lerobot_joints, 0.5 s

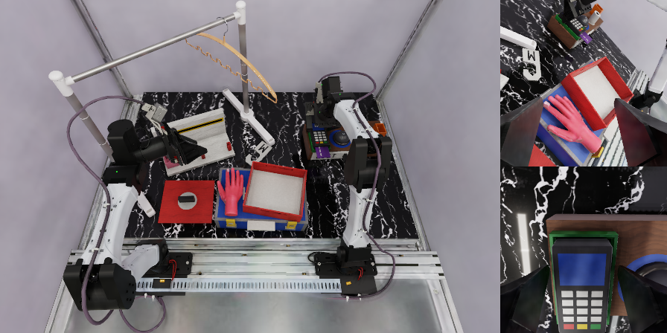R joints 5 126 110 -47 0 0, 506 -259 92, 46 2 -89, 8 -100 1, 76. L joints 2 59 52 -9 59 -19, 274 168 300, 53 -84 -13, -68 -51 53, 78. Camera -171 12 947, 50 0 -86, 0 -100 0
{"right_j1.pos": 4.7, "right_j2.pos": 125.9, "right_j3.pos": 110.4, "right_j4.pos": -46.9, "right_j5.pos": 0.3, "right_j6.pos": 0.1, "right_grip.pos": 89, "left_j1.pos": 1.8, "left_j2.pos": 58.8, "left_j3.pos": 52.0, "left_j4.pos": -8.6, "left_j5.pos": 59.1, "left_j6.pos": -19.3, "left_grip.pos": 91}

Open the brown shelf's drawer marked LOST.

{"right_j1.pos": 4.7, "right_j2.pos": 125.2, "right_j3.pos": 114.4, "right_j4.pos": -54.1, "right_j5.pos": 0.1, "right_j6.pos": 0.2, "right_grip.pos": 90, "left_j1.pos": 1.8, "left_j2.pos": 58.8, "left_j3.pos": 52.0, "left_j4.pos": -8.6, "left_j5.pos": 59.1, "left_j6.pos": -19.3, "left_grip.pos": 90}
